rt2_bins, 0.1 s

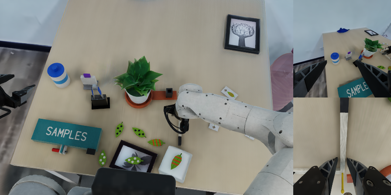R 437 -112 14, 23 2 -97, -6 100 0, 24. L 356 415 285, 77 -29 -57, -34 -94 1, 80. Camera 20 -25 988, 43 6 -90, 13 -99 0

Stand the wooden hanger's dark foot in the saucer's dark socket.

0 126 128 128 127 141 129 177 128 128 128 128 128 128 0
